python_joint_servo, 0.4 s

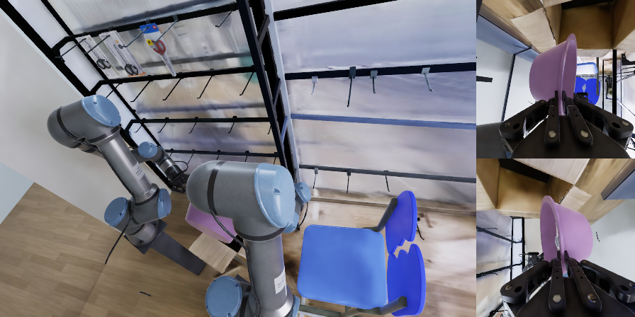R joints -71 -114 -138 -38 152 75, 292 -83 670, -44 78 -44, -89 -43 12, 9. L joints -44 -110 -139 -89 64 -18, 255 192 655, -25 -90 -34, 97 -23 -11, 10. Camera 46 -583 1619, 38 53 -76, 56 -78 -28
right.servo_j([-1.245, -1.983, -2.409, -0.671, 2.649, 1.301])
right.gripper.move(0.009)
left.servo_j([-0.765, -1.918, -2.421, -1.549, 1.113, -0.317])
left.gripper.move(0.010)

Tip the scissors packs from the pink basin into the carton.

right.servo_j([-1.272, -2.094, -2.176, -1.192, 2.685, 1.183])
right.gripper.move(0.000)
left.servo_j([-0.853, -2.100, -2.248, -1.690, 1.088, -0.533])
left.gripper.move(0.000)
